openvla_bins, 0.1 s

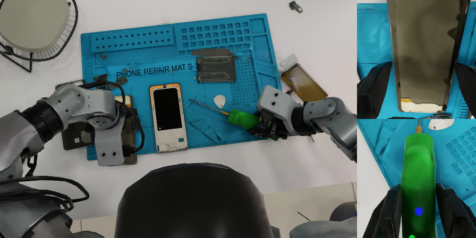R 165 11 714, -63 9 77, 39 -82 41, 32. L -132 22 721, 2 25 97, -100 7 0, 69. Camera 730, 0 -18 -98

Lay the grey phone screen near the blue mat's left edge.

128 129 128 127 127 127 187 128 128 128 128 128 127 254
